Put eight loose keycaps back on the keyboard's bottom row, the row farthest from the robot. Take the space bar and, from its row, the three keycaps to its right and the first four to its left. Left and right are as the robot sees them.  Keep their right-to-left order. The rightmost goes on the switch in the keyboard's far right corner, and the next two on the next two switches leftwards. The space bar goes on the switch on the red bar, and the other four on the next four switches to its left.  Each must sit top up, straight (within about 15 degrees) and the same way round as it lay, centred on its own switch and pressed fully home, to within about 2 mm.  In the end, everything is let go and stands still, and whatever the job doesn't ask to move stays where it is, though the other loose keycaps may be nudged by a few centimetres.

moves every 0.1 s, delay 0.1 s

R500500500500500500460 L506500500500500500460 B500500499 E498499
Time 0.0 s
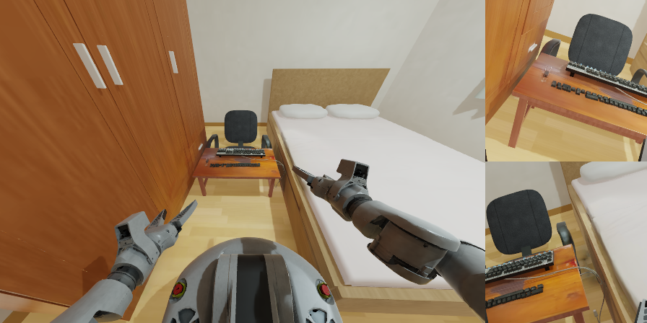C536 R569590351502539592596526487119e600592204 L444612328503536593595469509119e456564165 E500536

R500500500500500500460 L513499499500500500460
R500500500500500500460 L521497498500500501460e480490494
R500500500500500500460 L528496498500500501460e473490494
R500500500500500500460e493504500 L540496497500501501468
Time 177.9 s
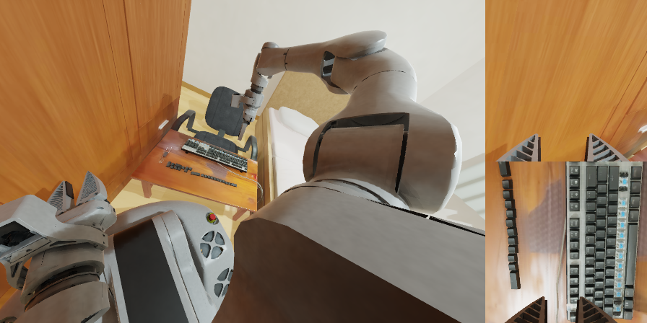C543 R543610402511599489511510599023e572503343 L436602299445535576570469565035e502565151 E457555

hold
hold
hold
hold
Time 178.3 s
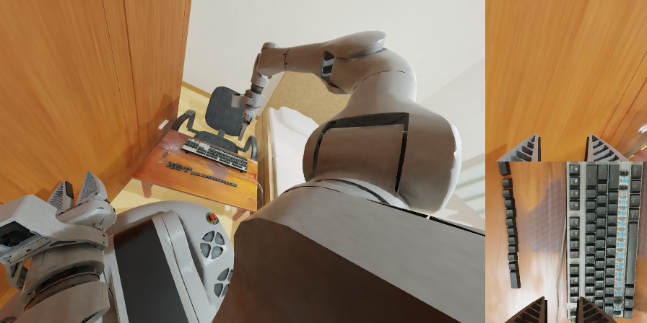C543 R543610402511599489511510599023e572503343 L436602299445535576570469565035e502565151 E457555

hold
hold
hold
hold
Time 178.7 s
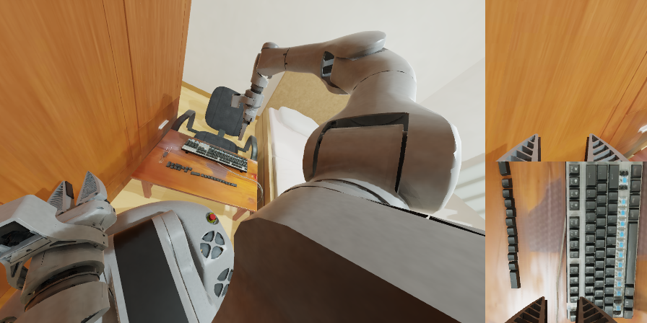C543 R543610402511599489511510599023e572503343 L436602299445535576570469565035e502565151 E457555

hold
hold
hold
hold
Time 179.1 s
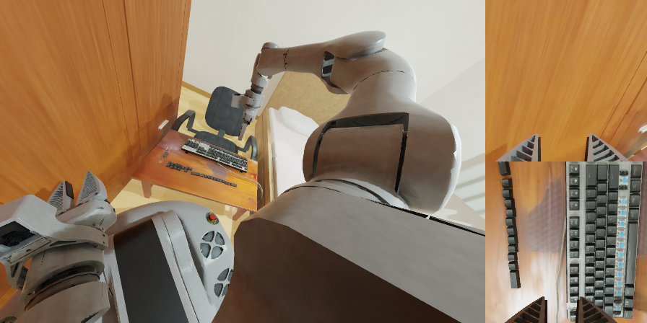C543 R543610402511599489511510599023e572503343 L436602299445535576570469565035e502565151 E457555

done
